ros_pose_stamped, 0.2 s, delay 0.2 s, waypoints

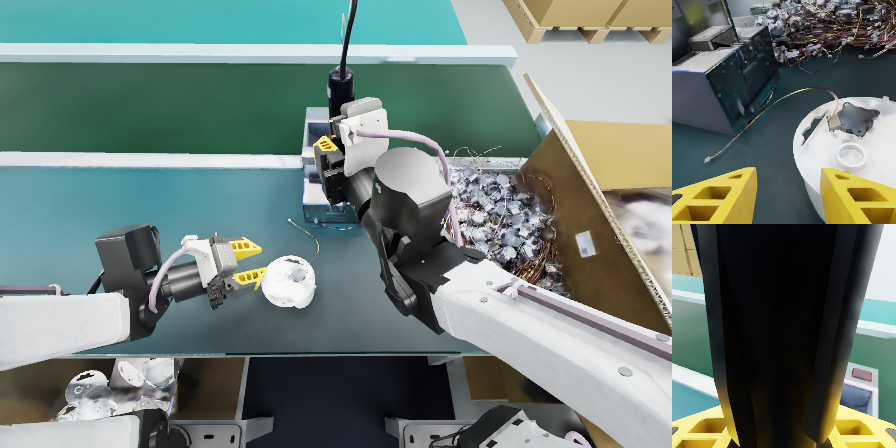R 390 -20 239, 92 39 -7, 39 -92 1, 26. L 272 115 76, 41 -88 -25, -91 -38 -17, 32. Camera 62 -17 555, 51 -1 -86, 0 -100 1
right_pose: {position: {x: 0.3896, y: -0.0198, z: 0.2388}, orientation: {x: -0.716, y: -0.149, z: -0.670, w: 0.130}}
right_gripper: {position: 0.0263}
left_pose: {position: {x: 0.2719, y: 0.1153, z: 0.0764}, orientation: {x: 0.625, y: -0.482, z: 0.546, w: 0.281}}
left_gripper: {position: 0.0316}

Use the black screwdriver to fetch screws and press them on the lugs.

right_pose: {position: {x: 0.3867, y: -0.0212, z: 0.2332}, orientation: {x: -0.717, y: -0.150, z: -0.669, w: 0.128}}
right_gripper: {position: 0.0000}
left_pose: {position: {x: 0.2679, y: 0.1153, z: 0.0644}, orientation: {x: 0.640, y: -0.482, z: 0.531, w: 0.274}}
left_gripper: {position: 0.0317}
